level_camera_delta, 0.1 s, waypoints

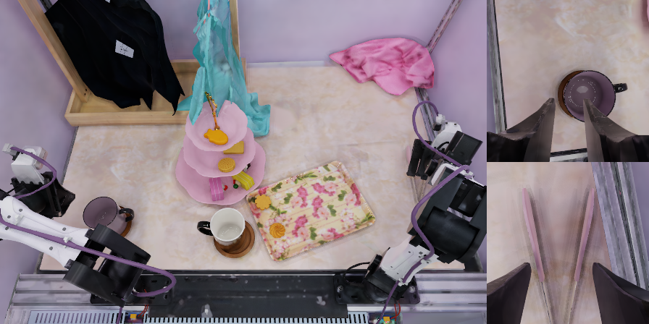R 466 916 501, 17 70 69, 97 -1 -24, 64. L -453 749 358, 14 60 79, 99 -8 -11, 30. Camera 954, -4 86 50, 100 5 0

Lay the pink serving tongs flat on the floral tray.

R495513496498500501501 L500500500499500500501
